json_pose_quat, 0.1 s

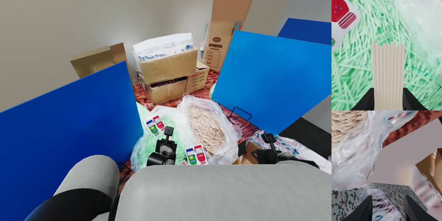R 309 -420 207, 57 0 -82, -1 -100 -1, 27. L 379 41 207, 72 -18 -67, -26 -97 -1, 23. Base. Camera 64 58 792, 70 0 -72, -1 -100 0
{"right": {"position": [0.309, -0.420, 0.207], "rotation": [0.004, -0.955, 0.004, -0.297], "gripper": 0.027}, "left": {"position": [0.379, 0.041, 0.207], "rotation": [0.049, 0.907, -0.119, 0.401], "gripper": 0.023}, "base": [0.000, 0.000, 0.000]}

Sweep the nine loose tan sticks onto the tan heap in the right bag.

{"right": {"rotation": [0.004, -0.955, 0.005, -0.296]}, "left": {"position": [0.378, 0.041, 0.207], "rotation": [0.050, 0.907, -0.120, 0.400], "gripper": 0.022}, "base": [0.001, -0.001, -0.020]}
